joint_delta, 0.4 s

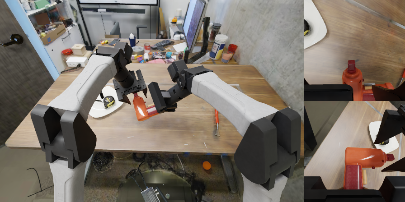R joints 23 118 109 -57 -34 -88, 428 -2 145, 9 64 -76, 86 34 39, 37. L joints -13 124 129 -69 8 -32, 453 97 175, 38 -22 -90, 23 -92 33, 74. Camera 15 27 623, 69 1 -72, 2 -100 0

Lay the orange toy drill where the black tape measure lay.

R500500500500500500463 L494522477527485498500
